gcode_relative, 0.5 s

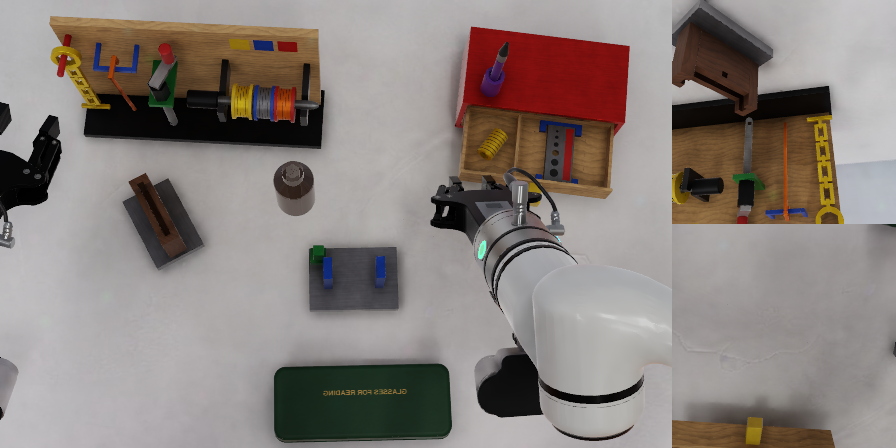R 415 -76 109, 55 10 -83, -11 99 5, 22. L 423 298 173, 87 -17 -46, 19 98 0, 35. Camera 157 26 916, 26 2 -96, 7 -100 0

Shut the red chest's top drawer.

T1 G91 G1 X-6.9 Y-35.9 Z-22.0 A-1.4 B1.1 C-6.3 S21.2
T2 G91 G1 X0.0 Y0.0 Z0.0 A0.0 B0.0 C0.0 S36.2
